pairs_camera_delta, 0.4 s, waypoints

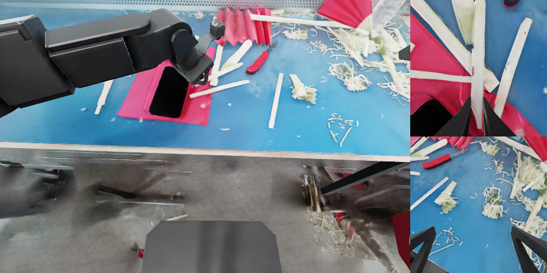R 392 -161 321, -26 -13 96, 91 -37 20, 99. L -8 -154 491, 33 22 92, 62 68 -39, 14. Base. Camera 373, 0 -50 -87

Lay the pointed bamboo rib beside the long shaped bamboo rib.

L: position x=-15 y=-10 z=-26 rotation rx=-0.4 ry=-1.9 rz=-2.0 grip=-14 | base forward=+0 left=+0 turn_left=-0.1
